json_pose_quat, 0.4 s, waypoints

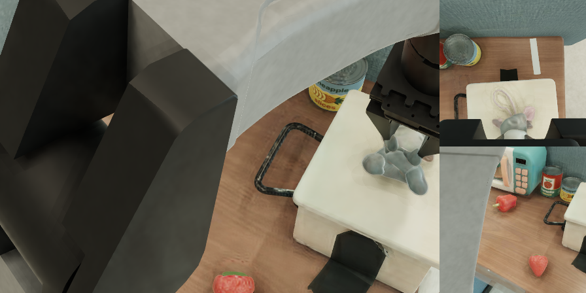R 373 -135 143, 34 -1 -94, -1 -100 1, 22. Camera 17 -151 606, 49 28 -83, 50 -87 0
{"arm": {"position": [0.373, -0.135, 0.143], "rotation": [0.005, 0.985, -0.006, 0.174], "gripper": 0.022}}

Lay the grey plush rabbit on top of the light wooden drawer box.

{"arm": {"position": [0.371, -0.133, 0.132], "rotation": [-0.005, 0.986, -0.004, 0.167], "gripper": 0.011}}
